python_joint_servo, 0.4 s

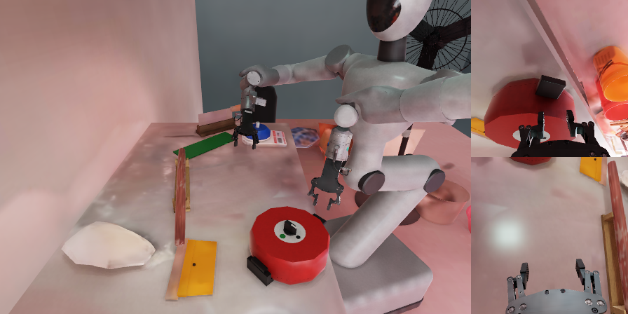R joints 44 63 -48 -105 21 21 57, 446 -150 148, 28 62 -74, 95 -6 31, 69. L joints -118 45 129 -131 4 37 -69, 331 214 117, 28 23 -93, -69 72 -3, 33. Camera 762 745 646, -25 -82 -51, -95 30 -1
right.servo_j([0.776, 1.104, -0.834, -1.824, 0.370, 0.365, 0.988])
right.gripper.move(0.069)
left.servo_j([-2.059, 0.786, 2.259, -2.289, 0.063, 0.639, -1.211])
left.gripper.move(0.033)

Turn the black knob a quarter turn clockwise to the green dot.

right.gripper.move(0.070)
left.servo_j([-2.115, 0.828, 2.229, -2.172, -0.160, 0.686, -1.183])
left.gripper.move(0.034)
